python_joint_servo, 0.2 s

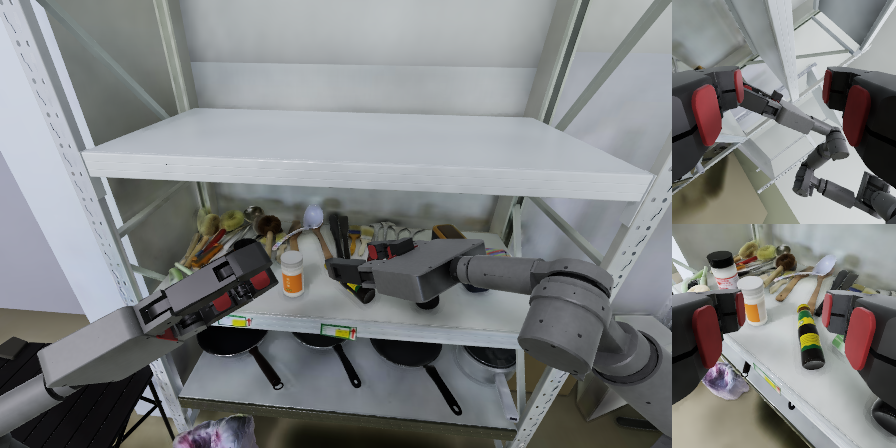R joints 148 -85 39 100 24 -72 -149, 739 -45 180, 72 52 -46, 58 -82 -1, 106. L joints -78 -72 99 -112 59 -45 -140, 559 122 288, 48 -83 28, -63 -11 77, 106. Torso joints 434. Base. Camera 130 0 623, 87 0 -50, 0 -100 1
right.servo_j([2.591, -1.482, 0.686, 1.745, 0.420, -1.259, -2.595])
right.gripper.move(0.106)
left.servo_j([-1.368, -1.257, 1.730, -1.956, 1.028, -0.782, -2.444])
left.gripper.move(0.106)
torso.move(0.434)
base.move(0.000, 0.000, 0.000)

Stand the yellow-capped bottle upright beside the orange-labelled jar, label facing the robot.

base.move(-0.001, -0.010, 0.000)
